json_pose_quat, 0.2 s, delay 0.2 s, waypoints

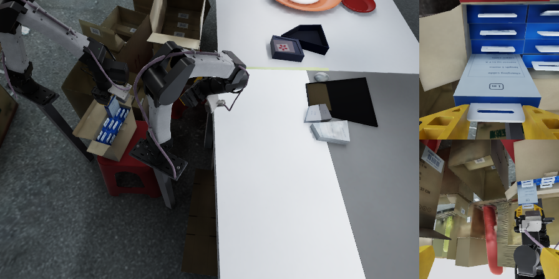R 253 -304 143, 5 74 -67, -100 7 0, 86. L 134 26 6, -3 9 -100, -97 -23 1, 40. Camera -275 -604 865, 46 17 -87, 47 -88 7
{"right": {"position": [0.253, -0.304, 0.143], "rotation": [0.294, -0.623, 0.669, 0.278], "gripper": 0.086}, "left": {"position": [0.134, 0.026, 0.006], "rotation": [0.025, -0.782, 0.621, 0.037], "gripper": 0.040}}

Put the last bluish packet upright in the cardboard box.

{"right": {"rotation": [0.295, -0.625, 0.667, 0.277], "gripper": 0.087}, "left": {"position": [0.132, 0.025, -0.047], "rotation": [0.023, -0.781, 0.623, 0.029], "gripper": 0.035}}
